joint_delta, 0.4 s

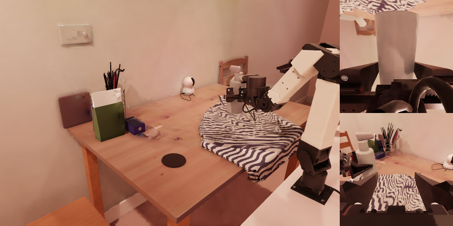R joints 34 62 39 13 -3 -1, 312 -82 282, 78 59 -19, 60 -80 0, 63. L joints -18 88 34 48 15 1, 401 129 200, 83 -54 -13, 54 84 -2, 67. Camera -137 1023 516, 68 -63 -39, -68 -73 0

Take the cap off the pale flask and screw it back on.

R492471483487516508501 L591473465509541510459
